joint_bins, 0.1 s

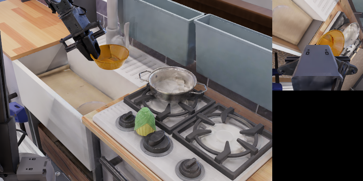R joints 51 18 9 -30 74 23, 262 205 89, 28 -43 -86, 56 -65 51, 6. Camera -59 -317 432, 52 62 -58, 77 -64 0

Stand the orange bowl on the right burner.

121 123 136 126 122 125 0
